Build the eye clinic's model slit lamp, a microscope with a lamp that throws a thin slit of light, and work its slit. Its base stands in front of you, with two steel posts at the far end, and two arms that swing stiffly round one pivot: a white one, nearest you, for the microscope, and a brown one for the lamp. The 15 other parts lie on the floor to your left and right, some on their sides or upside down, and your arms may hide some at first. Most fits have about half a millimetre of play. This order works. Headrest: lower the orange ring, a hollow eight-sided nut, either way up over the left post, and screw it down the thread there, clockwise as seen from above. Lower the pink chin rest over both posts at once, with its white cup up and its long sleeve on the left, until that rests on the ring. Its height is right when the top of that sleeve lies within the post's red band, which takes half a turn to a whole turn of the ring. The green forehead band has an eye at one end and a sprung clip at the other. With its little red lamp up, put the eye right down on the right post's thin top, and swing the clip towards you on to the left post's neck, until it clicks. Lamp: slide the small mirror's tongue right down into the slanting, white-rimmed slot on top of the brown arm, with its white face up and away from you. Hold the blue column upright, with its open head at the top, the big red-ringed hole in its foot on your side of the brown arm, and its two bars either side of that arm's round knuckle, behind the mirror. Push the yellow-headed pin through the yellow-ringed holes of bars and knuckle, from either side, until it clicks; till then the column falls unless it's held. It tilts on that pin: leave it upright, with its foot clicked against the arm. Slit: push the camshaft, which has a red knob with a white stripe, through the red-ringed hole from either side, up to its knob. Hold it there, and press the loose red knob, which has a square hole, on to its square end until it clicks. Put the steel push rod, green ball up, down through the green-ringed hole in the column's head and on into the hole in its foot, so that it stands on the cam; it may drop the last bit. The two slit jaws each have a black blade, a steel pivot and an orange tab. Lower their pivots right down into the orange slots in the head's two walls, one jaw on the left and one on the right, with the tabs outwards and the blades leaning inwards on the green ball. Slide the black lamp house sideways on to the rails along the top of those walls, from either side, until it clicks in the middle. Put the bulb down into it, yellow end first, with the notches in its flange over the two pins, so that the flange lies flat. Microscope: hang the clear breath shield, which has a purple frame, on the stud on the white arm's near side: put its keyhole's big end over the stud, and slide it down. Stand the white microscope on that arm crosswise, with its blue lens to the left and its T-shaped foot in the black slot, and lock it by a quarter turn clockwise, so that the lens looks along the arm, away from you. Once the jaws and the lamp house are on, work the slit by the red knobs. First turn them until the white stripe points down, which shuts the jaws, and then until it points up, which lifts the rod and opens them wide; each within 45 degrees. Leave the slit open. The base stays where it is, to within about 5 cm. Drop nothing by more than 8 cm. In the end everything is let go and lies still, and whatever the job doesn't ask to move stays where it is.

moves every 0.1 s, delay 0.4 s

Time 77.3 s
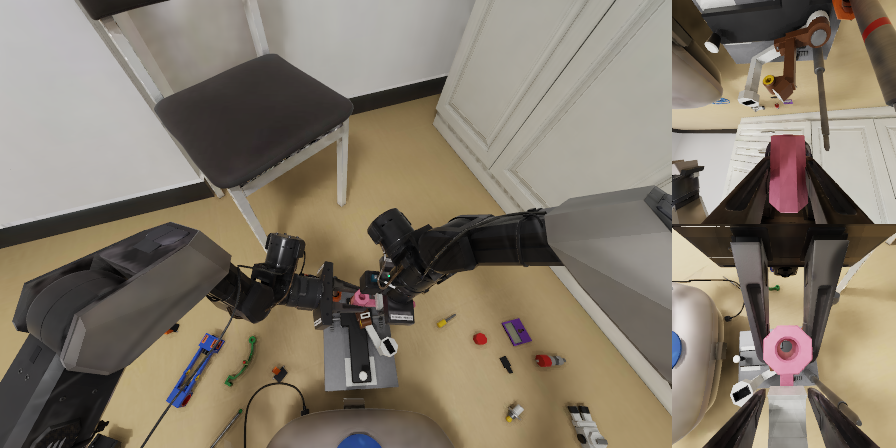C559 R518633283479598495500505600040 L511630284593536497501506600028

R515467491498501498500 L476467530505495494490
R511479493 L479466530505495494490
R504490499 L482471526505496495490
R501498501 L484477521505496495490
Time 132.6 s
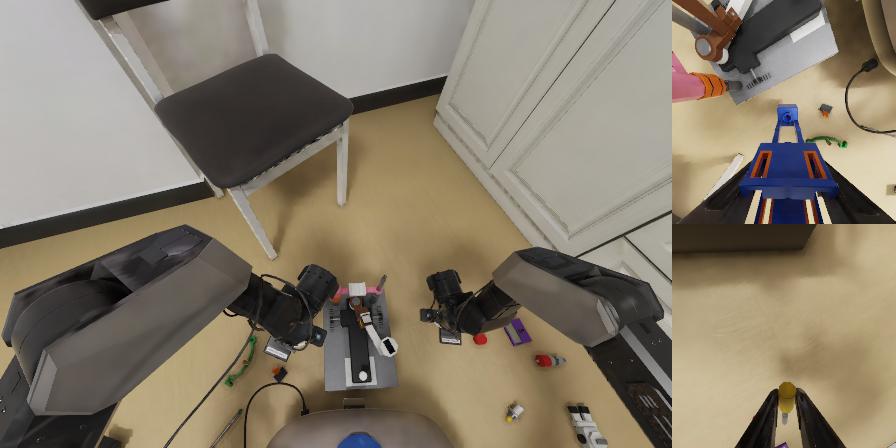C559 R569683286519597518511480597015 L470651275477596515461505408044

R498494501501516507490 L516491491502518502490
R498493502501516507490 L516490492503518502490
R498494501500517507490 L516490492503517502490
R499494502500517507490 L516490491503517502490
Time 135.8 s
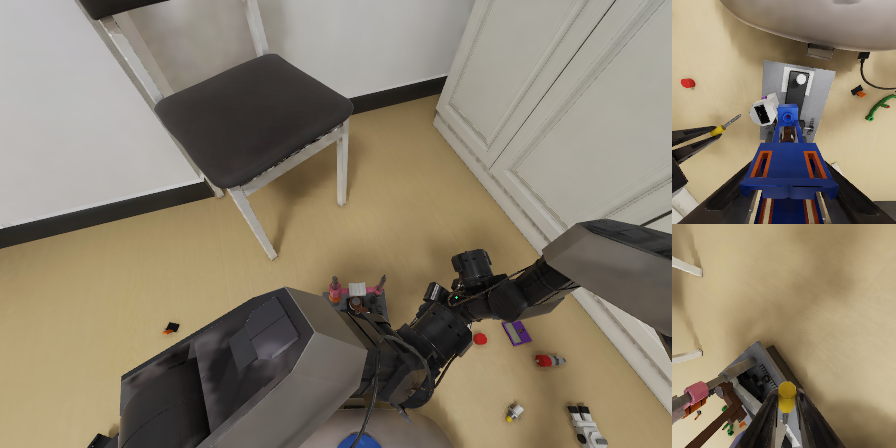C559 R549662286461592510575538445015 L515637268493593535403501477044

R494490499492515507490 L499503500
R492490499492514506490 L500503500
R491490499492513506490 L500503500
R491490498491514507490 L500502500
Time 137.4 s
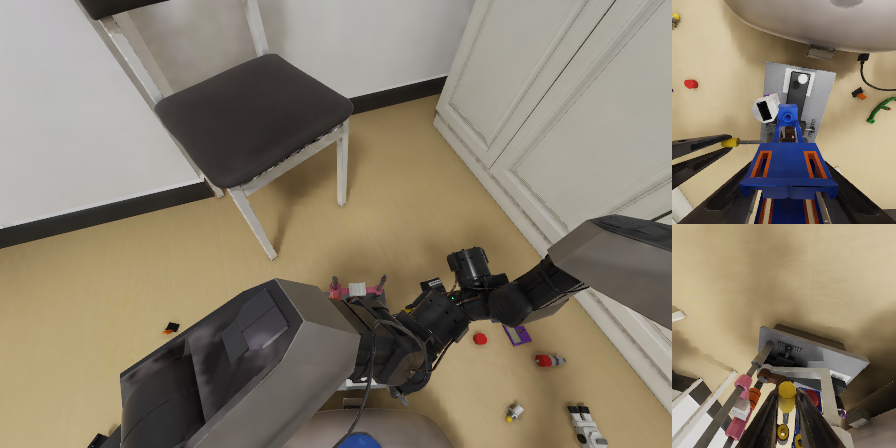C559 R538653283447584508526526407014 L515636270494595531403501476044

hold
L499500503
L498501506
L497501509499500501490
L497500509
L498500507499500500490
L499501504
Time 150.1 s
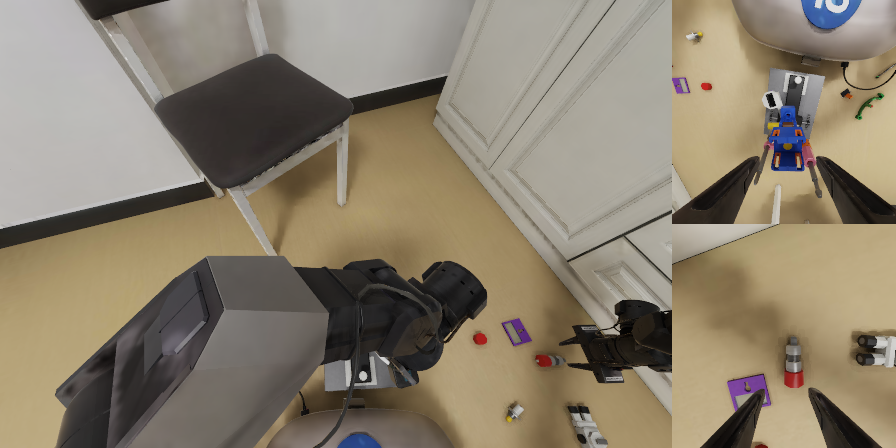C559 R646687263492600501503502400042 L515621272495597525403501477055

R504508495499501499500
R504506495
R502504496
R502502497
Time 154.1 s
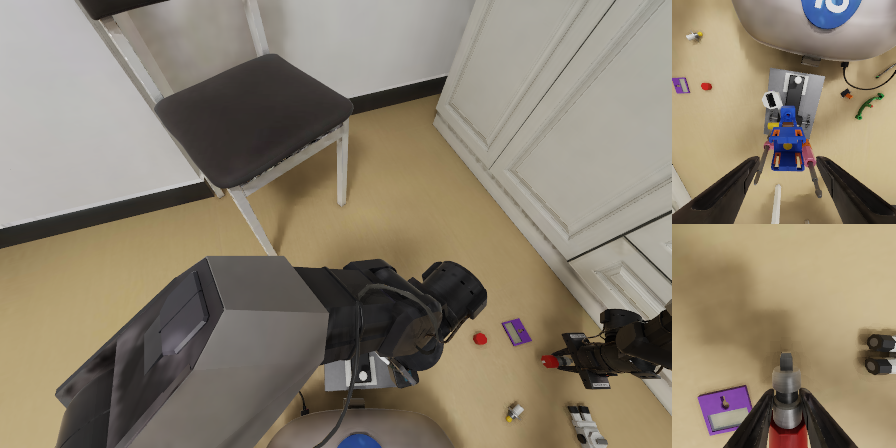C559 R645695260492600500503500400024 L515621272495597525403501477055

R503498501
R502499501
hold
hold
hold
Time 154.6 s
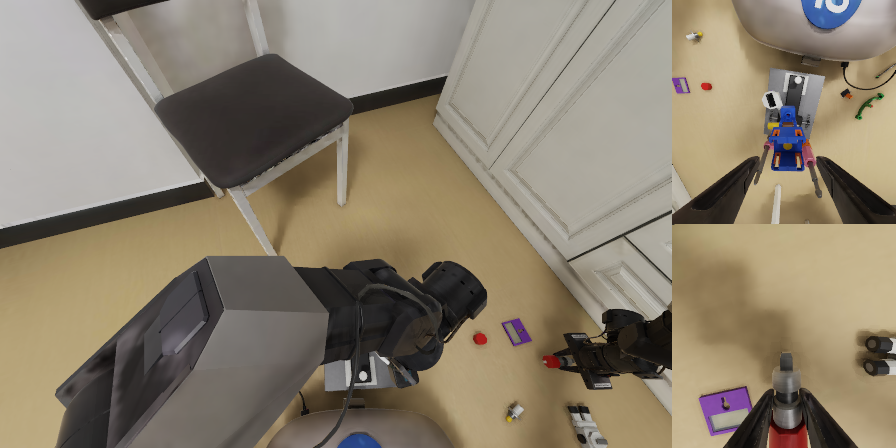C559 R646695260493600500503500400024 L515621272495597525403501477055

R498489501 L508503495499494495500
R497478502499500501490 L516506490497488489500
R484478507499500503490 L516507488497488489500
R473483512499501504490 L513506489497491491500
R464489511498500505490 L511505490497492492500
R458492511498498506490 L511504491497491492500
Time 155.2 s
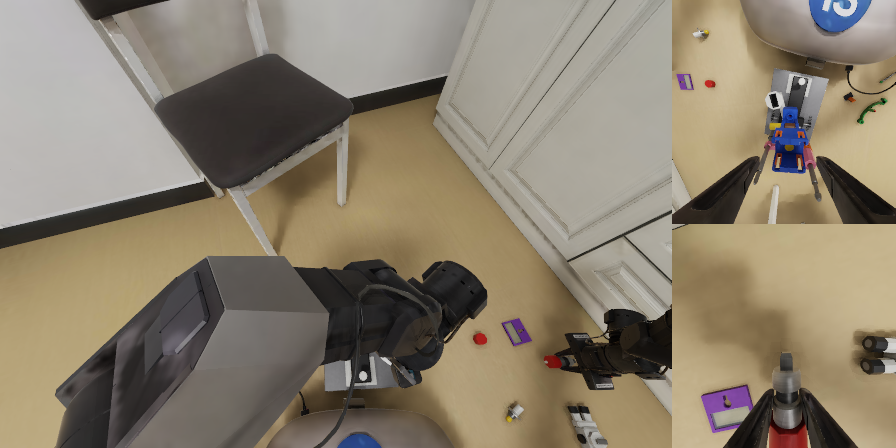C559 R645693260492600500503500400024 L516621271498597524405505470055

R457492511498499506490 L512505490497491492500
R461492510498499505490 L511505491497492493500
R461492509497498505490 L511509489497492493500
R460492508497499506490 L511513488496491493500
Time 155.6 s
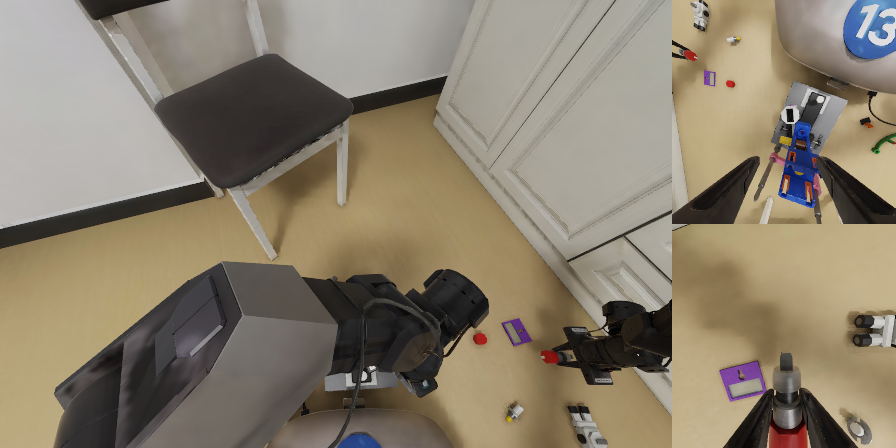C559 R638687263488599498501498400024 L521624267507598520412516456055

R461493507498499506490 L510514487496492494500
R461492504497499505490 L509513491496492493494
R459491503497499505490 L509516491496492492494
R461491503497498505490 L507515494497492493500
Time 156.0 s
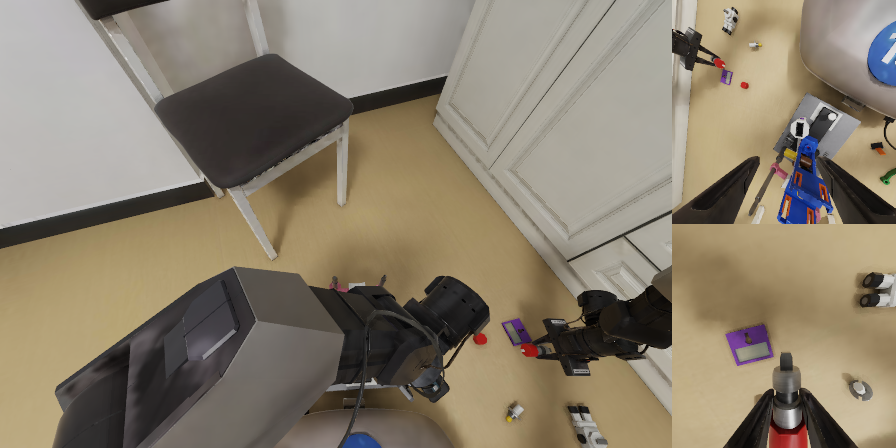C559 R624684266481598495501496400024 L526626265516597518421523443055

R461491502497498505490 L507515494497492493500
R460490500496499505490 L508515494496491492500
R460490499497499505490 L507515493497492492500
R460489499497498505490 L506515493497493492500
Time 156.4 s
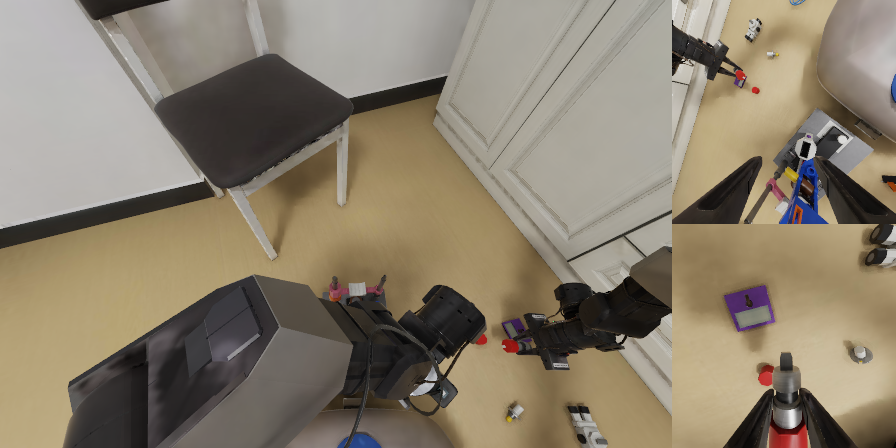C559 R610681268475596492501492400024 L530629261525596516432529433050

R460488497496498505490 L506516493496492491500
R462488498496498504490 L506515495497492492500
R461487495496498504490 L505515494497493492500
R460486493496498504490 L506515493497493491500
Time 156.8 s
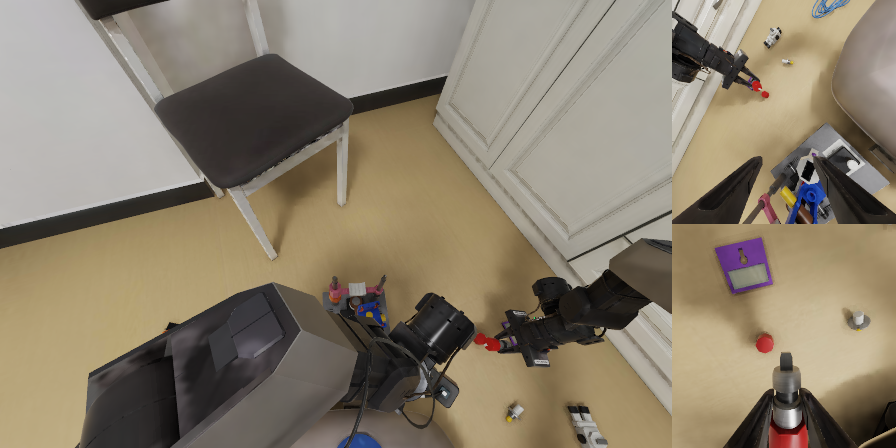C559 R597678268469594488502488401024 L534633260535592516444534424050

R463487492496498504490 L504515494497493492500
R463486492496498505490 L505517494497494492500
R463484490495498504490 L507519495496494491500
R464485490495498504490 L506520495496494491500
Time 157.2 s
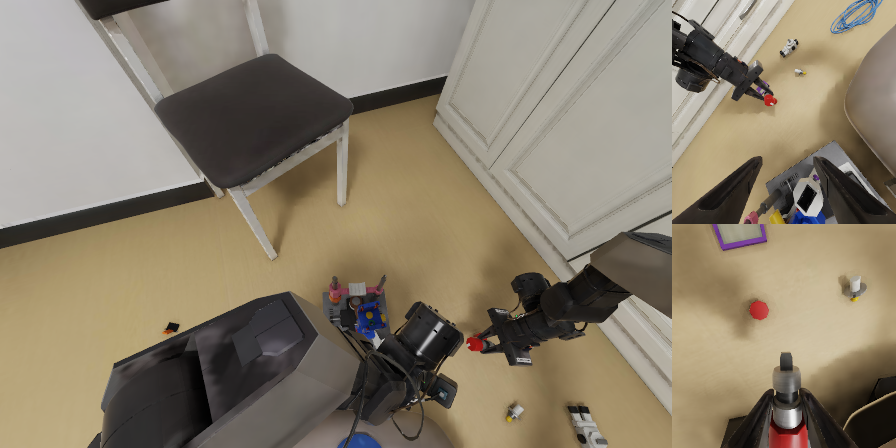C559 R584674267465592484503483401024 L537637258546587517458538417050

R467485490496497504490 L505520497498496496500
R472487489497498503490 L505518498
R476488489497498502490 L507515499
R479490491497498502490 L506512500
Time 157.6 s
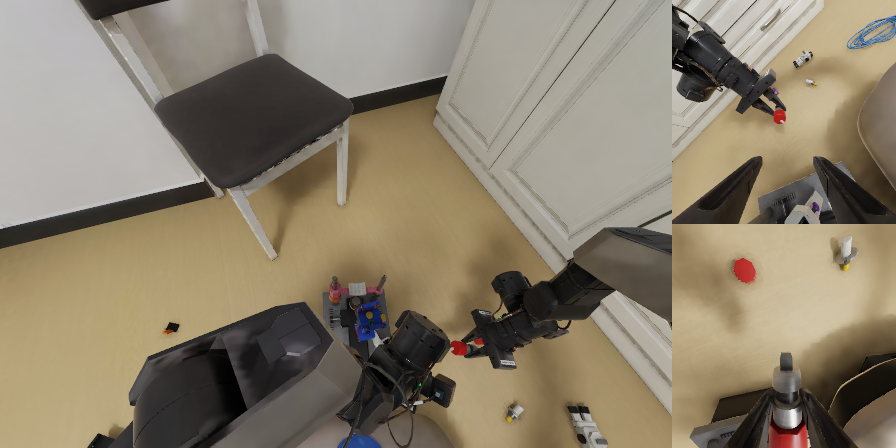C559 R571669264460589478504478403024 L541641258556581518472539412050

R485493495 L503510498
R488494495498499502490 L501507498
R490494494 L500504498
R490495494 L500503499
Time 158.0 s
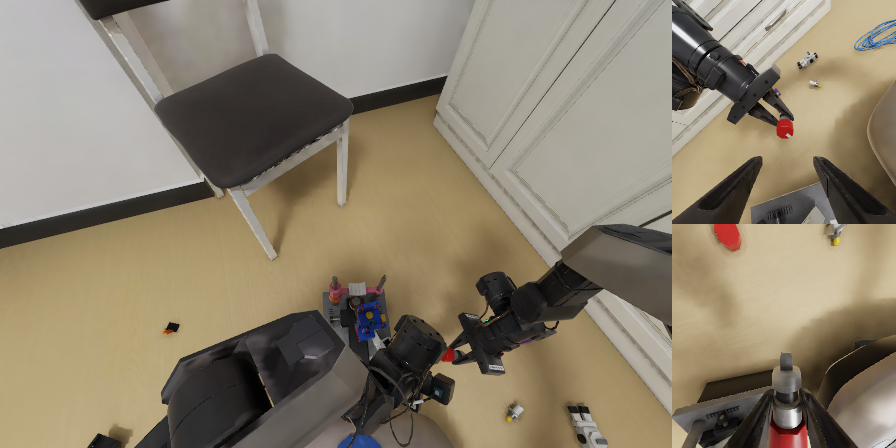C559 R562665261458587474507474404024 L544646258558579519475539411050

R490495495498499501490 L499503499
R490495495 L499503499
R490495496 L499502499
R491496497
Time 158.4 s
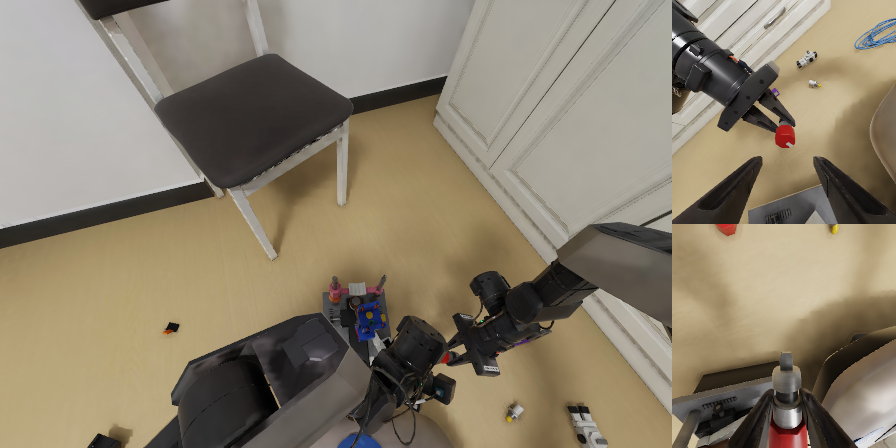C559 R558663260457586472508473404024 L544648257557580519475539411050

R494498497
R496499498
R498499498
R498499498
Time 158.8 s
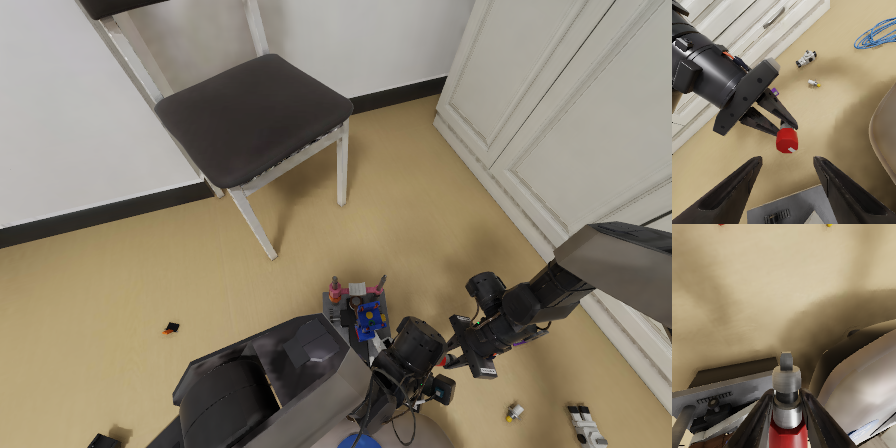C559 R556661258456585471508471405024 L544648257557580518475538411050

R498500498
R499500499
hold
hold
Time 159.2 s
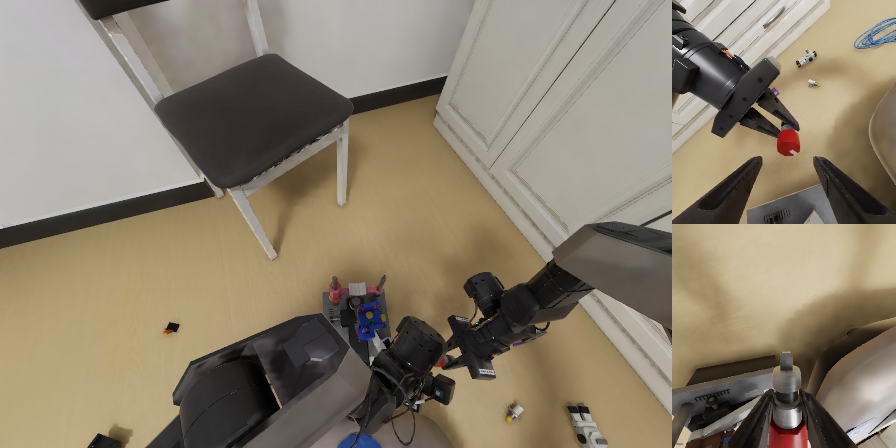C559 R555661258456585471508471405024 L544648257557580518475538411050

hold
L503505501
L506509501
L507513501
L507515499
L507515500
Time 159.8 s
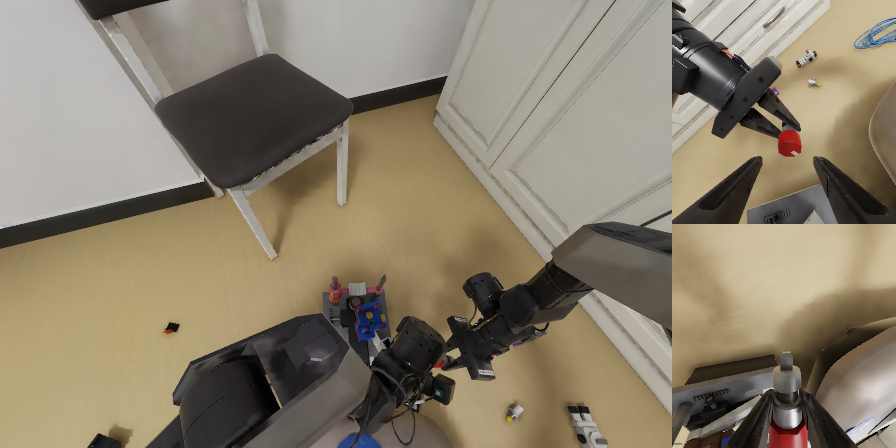C559 R554661258456585470509471405024 L544648257557580519475538411050

L507514500
L507514500
L507514499
L505510499
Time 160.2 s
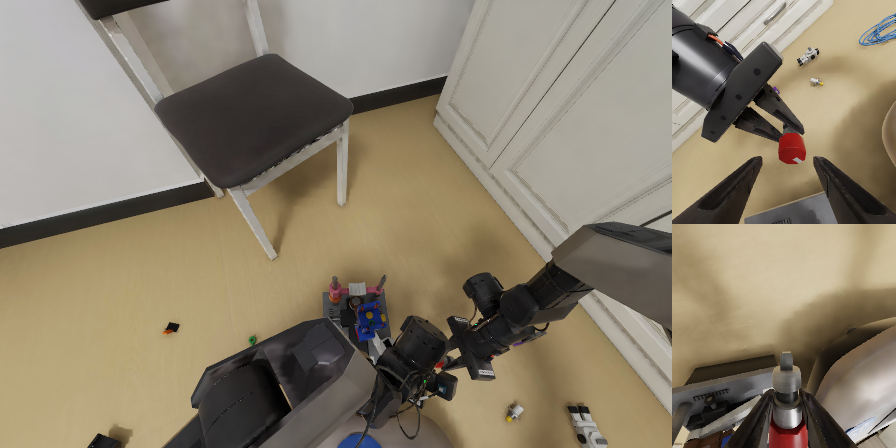C559 R554661258456585470509471405024 L547652259557580519476539411050

L503507498
L501503499
hold
L500500500501501499464
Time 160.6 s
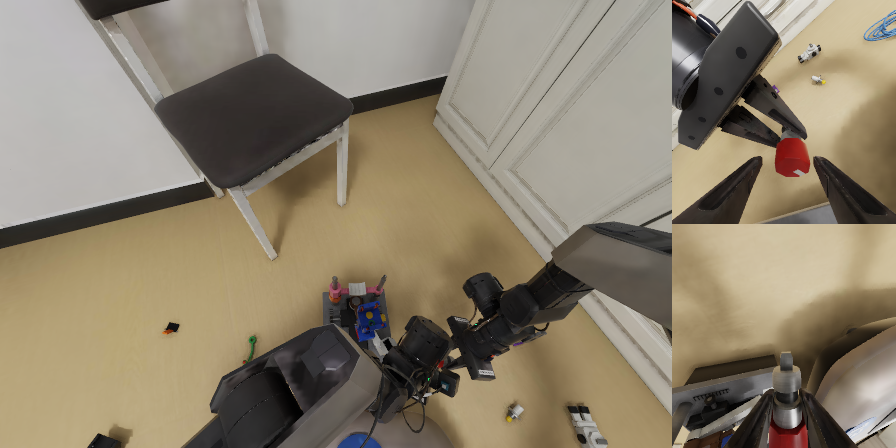C559 R554661258456585470509471405024 L550657259557580519476539411050

L501500500501501499464
L500500500500501500478
L500499500500501500485
L500500499500500500485
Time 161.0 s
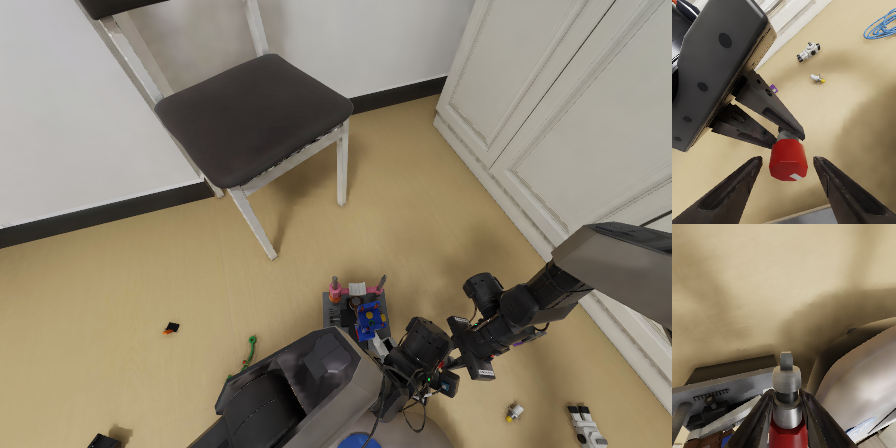C559 R554661258456585470509471405024 L550658259557580519476538411043

L500499500500500500485
R500500500499500500514
R500500500499500500511
R500500500499500500508
hold
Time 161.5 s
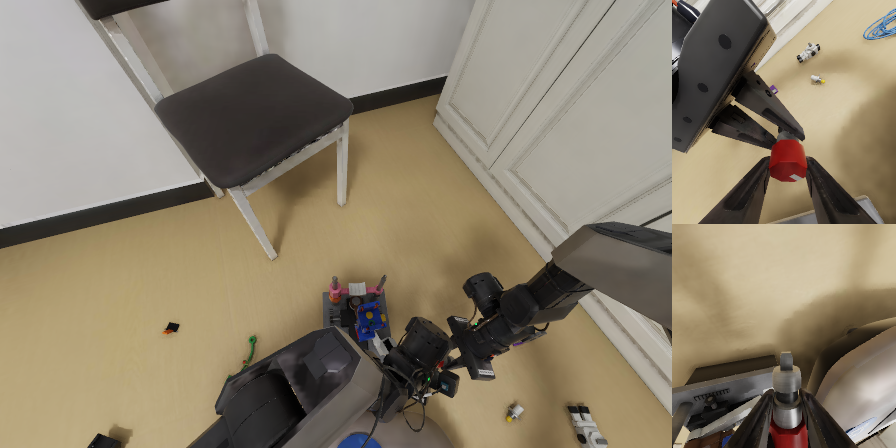C559 R554661258456585471509471405024 L550658259557580519475539411030

hold
hold
R506492504
R512483508
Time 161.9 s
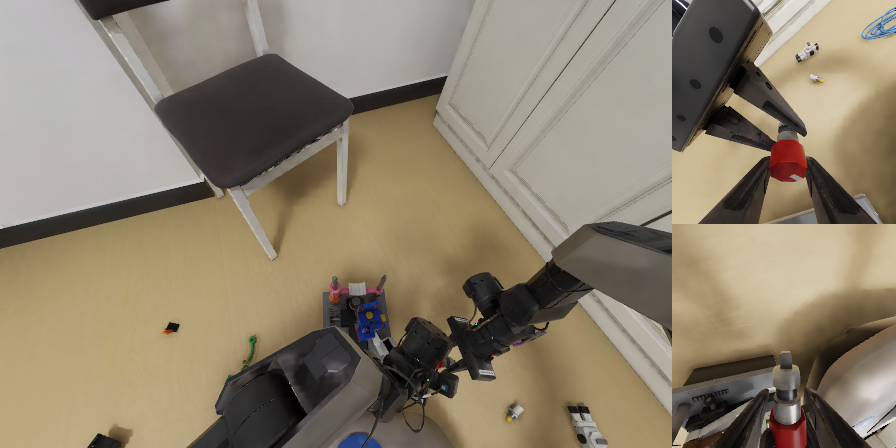C559 R554660258456585470509471405034 L550658258557580518475538411030

R515477513502501500500
R516474518503502500500
R523487518506498495500
R530501518510495491500
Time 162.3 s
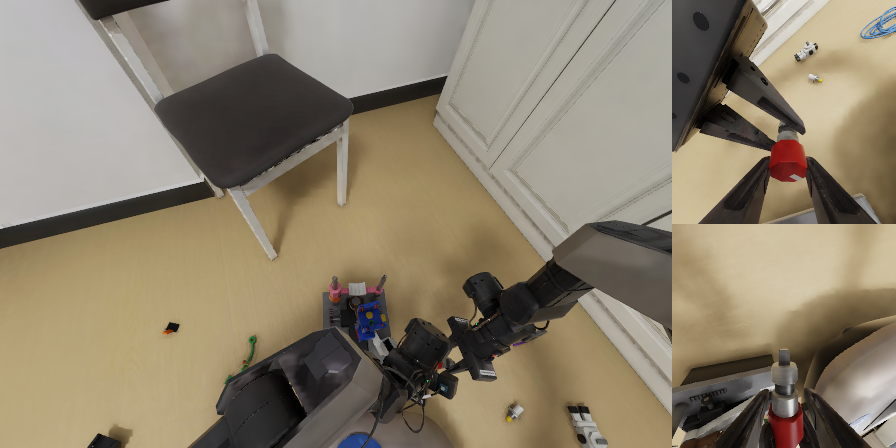C559 R555659257456584468510469405034 L550659258557580518475538411030

R530516514511494490500
R528525509510493489500
R518520501505496493500
R518521499504496493508
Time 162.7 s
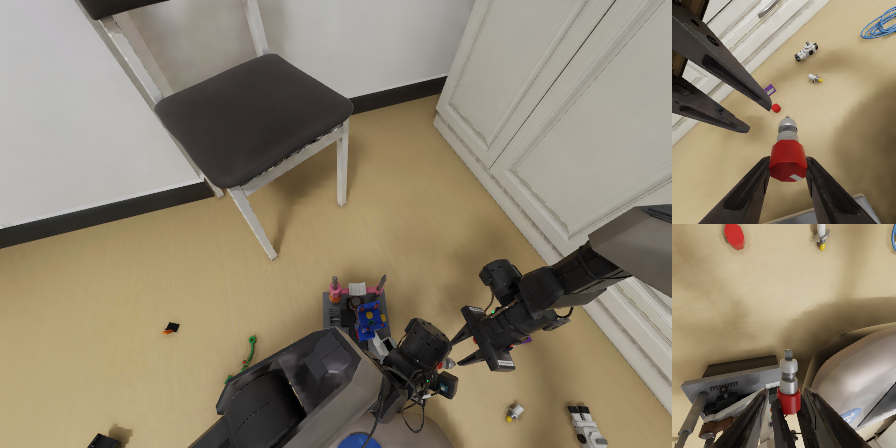C559 R561653262460587471512474404034 L550659258557580518475538411030

R523525503508493490508
R527529505509493487509
R527529501508493487505
R528528501507493487505
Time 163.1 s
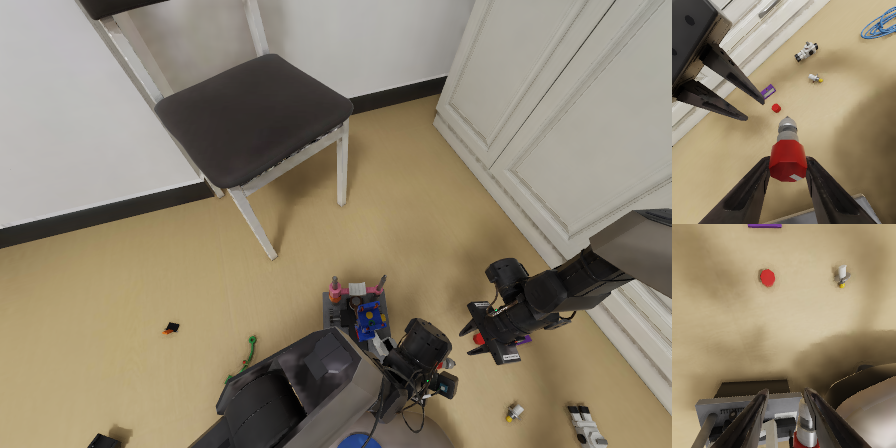C559 R570660267473594481517485403036 L550659258557580518475538411030

R529527499507494487500
R529526500507494486500
R529525498506494486500
R527524498505495487500
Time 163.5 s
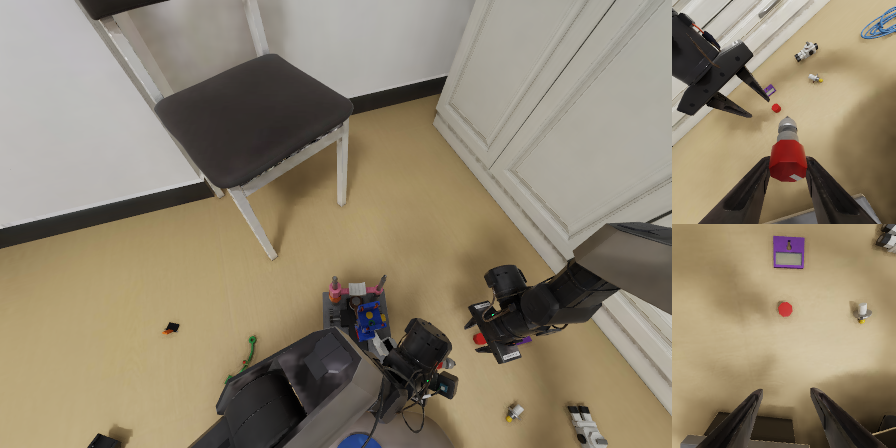C559 R580669271491599493527495404046 L550659258557580518475538411030

R525522497504496488500
R521519496503497490500
R514518496501499494500
R508517497
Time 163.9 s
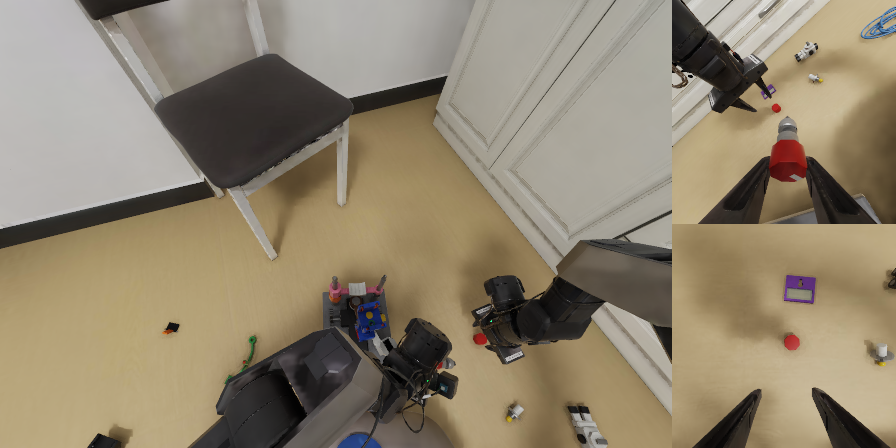C559 R590678273510599505536501407048 L550659258557580518475538411030

R506514499500500498500
R505512498
R505510499
R505510499501499499500
